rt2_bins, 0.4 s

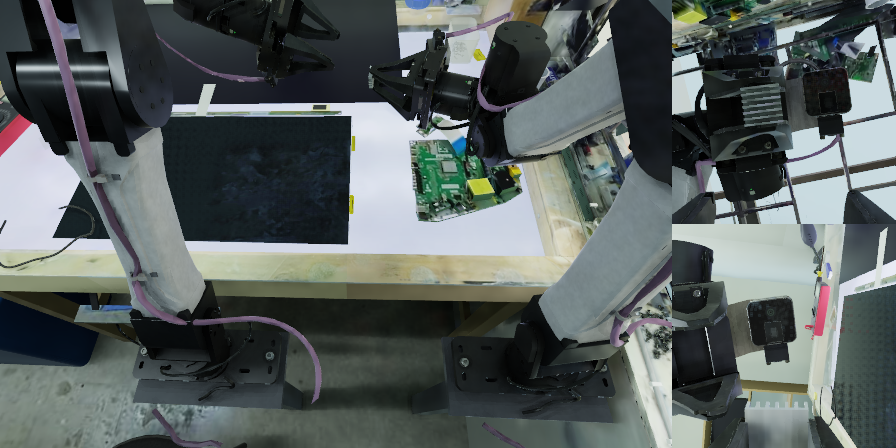R 376 -15 184, 37 93 -4, 10 -8 -99, 21. L 388 60 226, -2 -92 -38, 97 -11 22, 47. Camera -77 18 549, 49 5 -87, 4 -100 -4

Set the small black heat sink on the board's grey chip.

0 129 128 128 129 128 128 255 128 128 128 128 128 128 124
